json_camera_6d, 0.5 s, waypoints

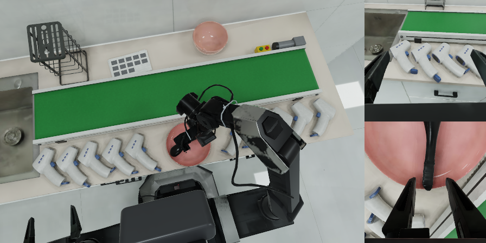R 60 45 804, -8 28 96, -54 -82 19, 35. L -359 264 605, -28 -86 42, 96 -27 7, 106. Camera 855, 0 -25 -97
{"right": {"position": [0.060, 0.045, 0.804], "rotation": [-0.837, 0.504, -0.213, -0.541, -0.819, 0.192], "gripper": 0.035}, "left": {"position": [-0.359, 0.264, 0.605], "rotation": [-0.052, -0.423, -0.905, 0.960, -0.271, 0.071], "gripper": 0.106}}

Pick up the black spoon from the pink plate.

{"right": {"position": [0.060, 0.057, 0.838], "rotation": [-0.836, 0.507, -0.212, -0.545, -0.813, 0.204], "gripper": 0.000}, "left": {"position": [-0.359, 0.264, 0.605], "rotation": [-0.052, -0.423, -0.905, 0.960, -0.271, 0.071], "gripper": 0.106}}
